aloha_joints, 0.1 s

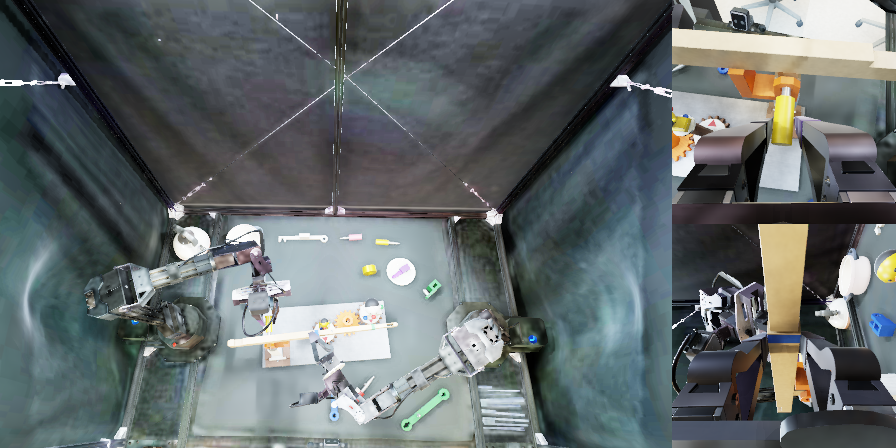R joints 30 28 0 -93 84 29, -57 57 238, 80 60 1, 0 2 -100, 24. L joints 26 -10 24 -40 90 107, -12 179 213, -66 -11 -75, -21 98 3, 17. Camera -232 12 1256, 45 -1 -90, 1 -100 2
[0.456, -0.176, 0.410, -0.702, 1.571, 1.863, 0.28, 0.523, 0.483, -0.006, -1.630, 1.471, 0.514, 0.39]

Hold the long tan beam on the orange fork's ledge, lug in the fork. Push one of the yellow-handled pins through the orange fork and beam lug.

[0.451, -0.180, 0.408, -0.699, 1.567, 1.858, 0.17, 0.524, 0.484, -0.008, -1.628, 1.472, 0.514, 0.00]
